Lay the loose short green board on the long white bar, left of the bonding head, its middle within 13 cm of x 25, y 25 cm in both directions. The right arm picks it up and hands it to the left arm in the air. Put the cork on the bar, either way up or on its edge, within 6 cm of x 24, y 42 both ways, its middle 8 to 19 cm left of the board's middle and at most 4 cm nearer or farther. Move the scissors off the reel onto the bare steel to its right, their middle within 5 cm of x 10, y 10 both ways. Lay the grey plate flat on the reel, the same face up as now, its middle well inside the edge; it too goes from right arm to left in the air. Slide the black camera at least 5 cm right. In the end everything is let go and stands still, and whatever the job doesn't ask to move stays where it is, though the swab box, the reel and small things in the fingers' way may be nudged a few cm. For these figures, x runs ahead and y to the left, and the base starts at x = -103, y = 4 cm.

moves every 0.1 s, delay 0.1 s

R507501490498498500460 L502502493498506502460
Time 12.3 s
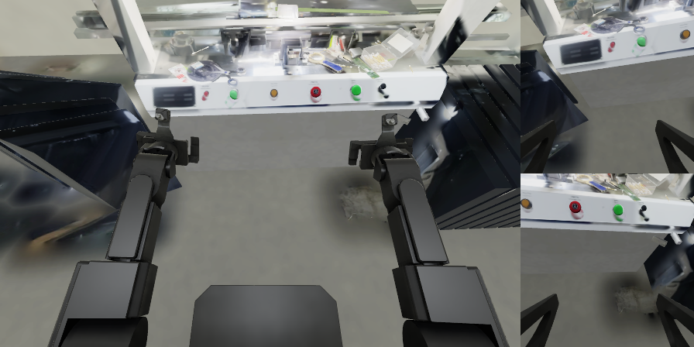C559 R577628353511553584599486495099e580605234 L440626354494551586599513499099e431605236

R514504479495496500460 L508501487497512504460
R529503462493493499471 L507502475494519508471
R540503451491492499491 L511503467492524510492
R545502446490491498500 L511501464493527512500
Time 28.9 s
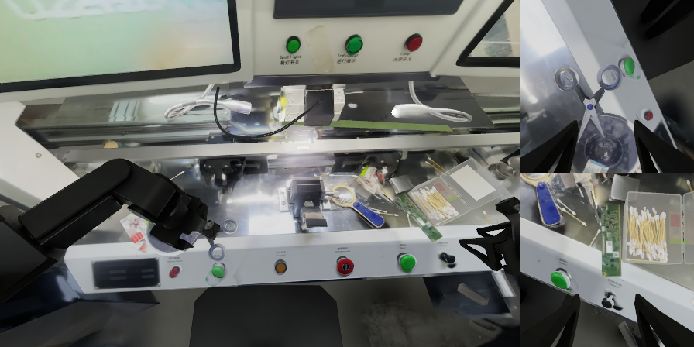C560 R622635288478586546589498545055e628566195 L463636289523597489460500408055e392576255

B521501500
B521501500
B515501500
B510501500
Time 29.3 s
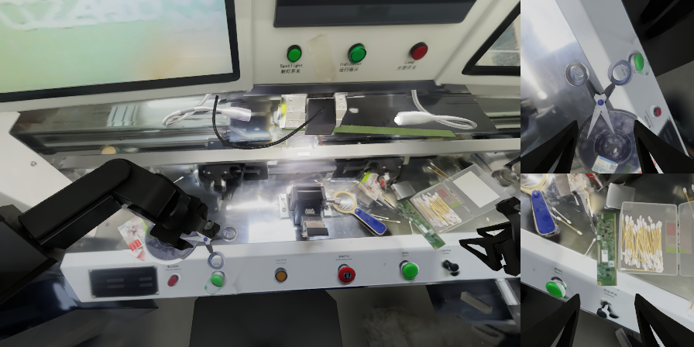C559 R623631286479586546590498544055e629562192 L464632287523597489459500409055e393572254

B506501500
hold
hold
hold
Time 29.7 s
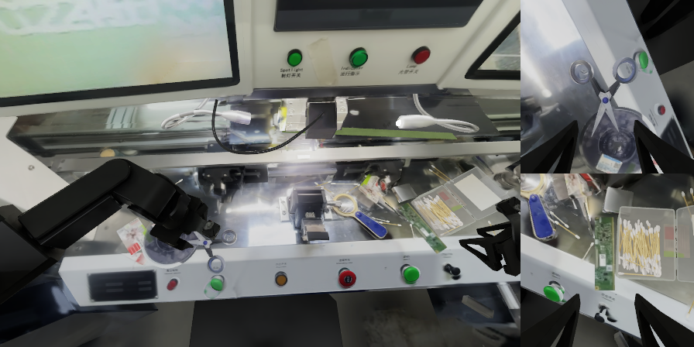C560 R626634285479586547590498543055e630565192 L467635290523597489458500409055e396576257

hold
L500514500
L500527501501499500500
L502538498499497499500
L509543495497498498500e513514499
L508534496497498498500e508505506
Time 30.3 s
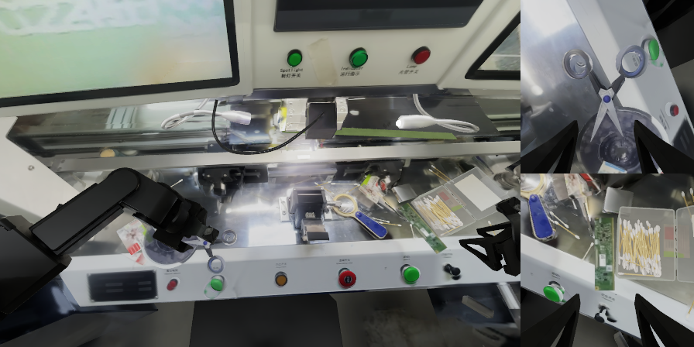C560 R626634285479586547590498543055e630565192 L466645290523597491458502409055e398579255

L500526498
L501511505
L503504504
L505501504
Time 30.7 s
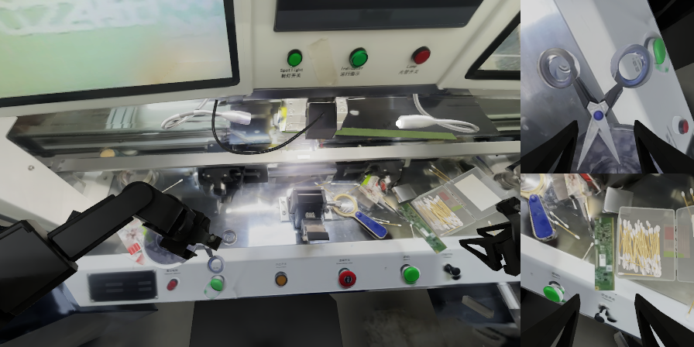C560 R626634285479586547590498543055e630565192 L465653289522597489458500409055e399580255

L506500504
L505501504
L505500504
L504500503
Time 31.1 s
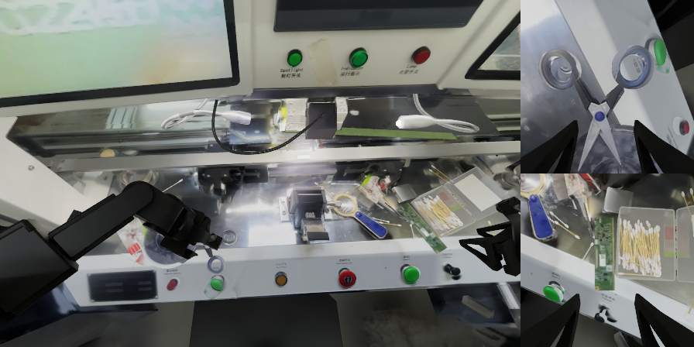C560 R626634285479586547590498543055e630565192 L466653289523597489458500409055e399580256

L502501502
hold
hold
hold
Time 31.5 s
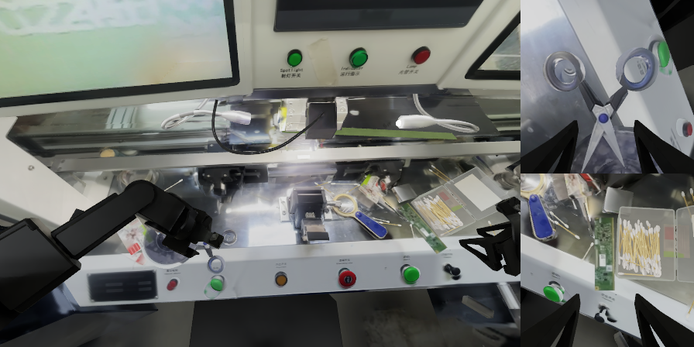C560 R626634285479586547590498543055e630565192 L467653289523597489459500409055e400580256

hold
L502503500
L502506501
L502508500500499500500
L501508500
L501508499499499500500
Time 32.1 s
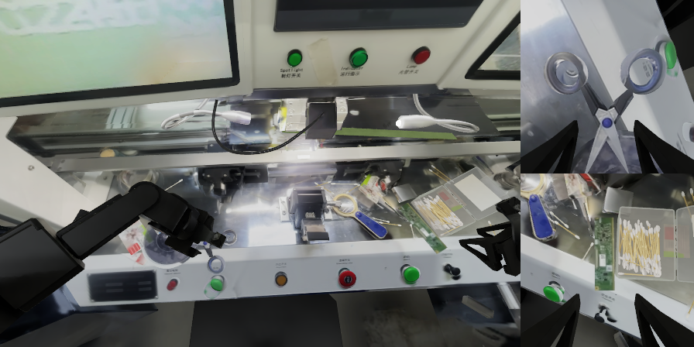C560 R626634285479586547590498543055e630565192 L467655290523597491459501409055e401581257

L501507497
L500506498
L499507498
L500507498
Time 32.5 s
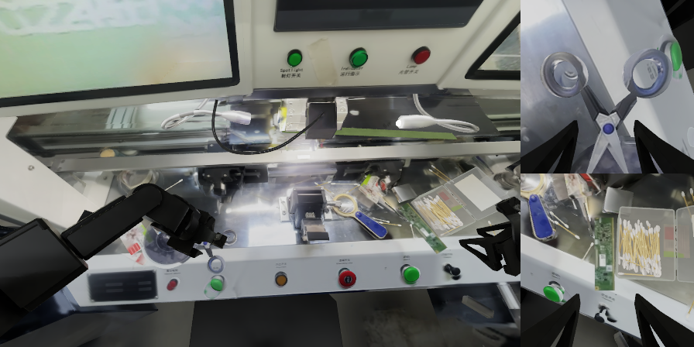C560 R626634285479586547590498543055e630565192 L468658290524597490460501408055e402582257

L500507498
L500506499e500499504
L499506499
L500500500
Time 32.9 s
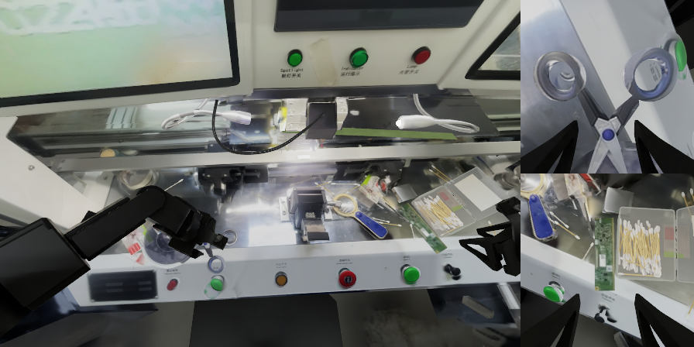C560 R626634286479586546590498543055e630565192 L468659290524597490459501409055e402582258

L500500500500500500500
hold
hold
L499500500500500500460
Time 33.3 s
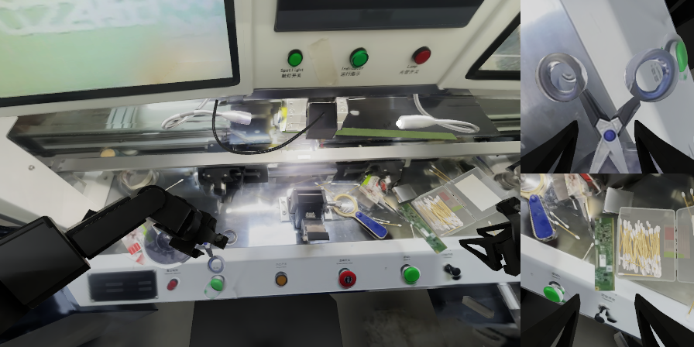C560 R626634285479586547590498543055e630565192 L468659290524597490459501409055e402581258

L499500500500500500460
L499501500500500500460
L499501499500500500474
L499501499500500500474
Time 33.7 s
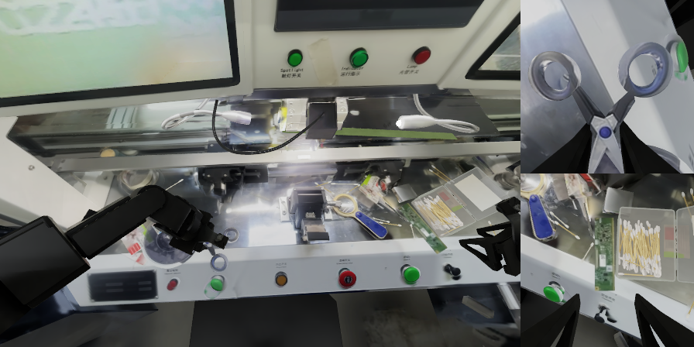C560 R626634285479586547590498543055e630565192 L469659291524597490459501409027e402581258

L498501499500500500474
L498500499
L499500499
hold
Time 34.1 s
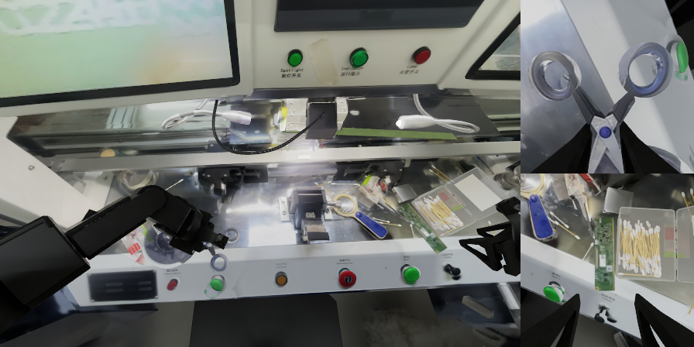C560 R626634285479586547590498543055e630565192 L469659291524597490459501409027e402581258

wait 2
R500515497499500501500 L501491500
R500530494 L502482501
R502547492 L512482509501498499490
R499552493498501502500 L517488515501496499490
R497545494498501503500 L530494523501493499490
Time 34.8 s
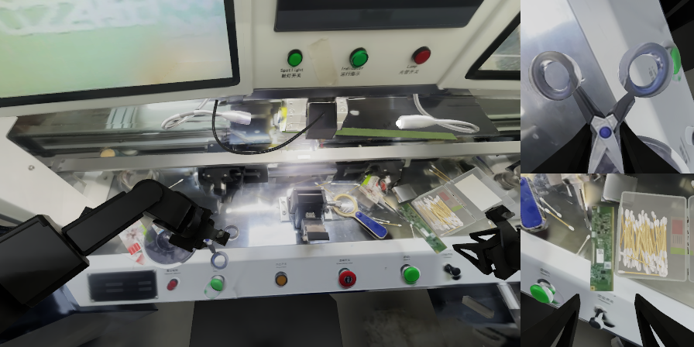C560 R627644285479586547589497545055e629568194 L469655291523597490461500408027e403582259

R499534496498502502500 L544497531501492498490
R498518503 L547497533501491498490
R493510509 L540498531500491499490
R491505511 L529504524500493499490
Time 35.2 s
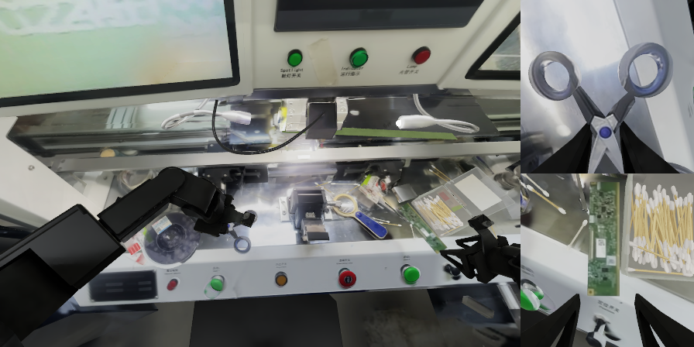C560 R627654284479587545590499545055e627572198 L484653301524597493471501404027e413587263

R491505510 L522508519500495499490
R493505505 L511513511
R495505502 L505516506
R496505500 L502510503
